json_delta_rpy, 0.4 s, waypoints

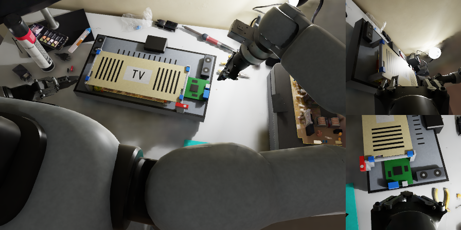R 427 -279 132, 8 33 -94, 98 -21 1, 0. L 324 159 178, 62 -75 -25, -16 -43 89, 43. Camera -36 -206 865, 39 7 -92, 17 -99 0

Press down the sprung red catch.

{"right": {"position": {"x": -84.1, "y": 78.5, "z": 3.3}, "rotation": {"roll": 0.3, "pitch": 0.2, "yaw": -4.8}}, "left": {"position": {"x": 3.0, "y": -38.9, "z": -52.2}, "rotation": {"roll": -21.7, "pitch": 7.7, "yaw": -1.0}, "grip": 0.32}}
